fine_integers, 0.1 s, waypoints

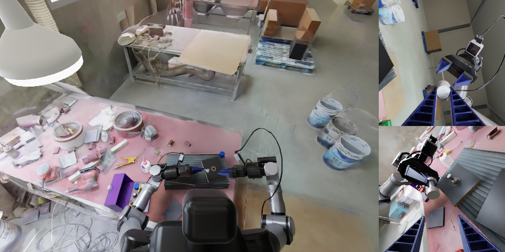R 410 -168 269, 21 91 -37, 63 -41 -66, 49. L 435 -65 262, 16 -99 5, -19 2 98, 19. Camera -73 43 1234, 66 -3 -75, -2 -100 2
41021,-16822,26950,-19309,-5439,-6615,4860,43470,-6550,26167,15251,-189,2714,1947

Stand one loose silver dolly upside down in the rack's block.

41182,-16046,27001,-18906,-5226,-6359,4784,43193,-6259,26413,14858,115,2537,504
